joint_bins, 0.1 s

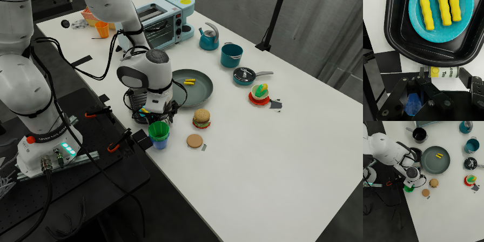R joints 2 21 -14 -153 41 172 46, 361 -130 20, 0 1 -100, 99 -11 0, 68. Camera 44 -638 791, 39 48 -78, 78 -63 0

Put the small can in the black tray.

128 128 128 128 128 128 128 78
